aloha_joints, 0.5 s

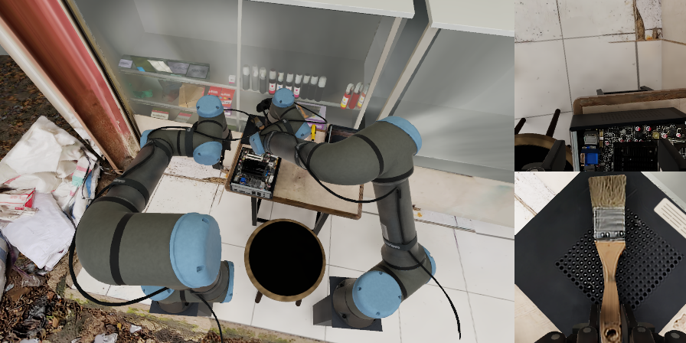R joints -54 -129 -89 -39 91 0, 678 21 40, 21 15 -97, 58 -81 1, 21. L joints -87 -87 -120 -59 87 -74, 454 185 169, 10 -2 -100, 97 -22 10, 79. Camera -139 20 1076, 51 4 -86, 7 -100 0
[-1.517, -1.518, -2.099, -1.022, 1.525, -1.298, 0.91, -0.944, -2.249, -1.545, -0.682, 1.580, -0.002, 0.24]

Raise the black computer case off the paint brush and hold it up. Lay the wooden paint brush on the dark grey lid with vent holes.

[-1.516, -1.518, -2.099, -1.023, 1.525, -1.298, 0.90, -0.944, -2.263, -1.547, -0.668, 1.580, -0.001, 0.00]
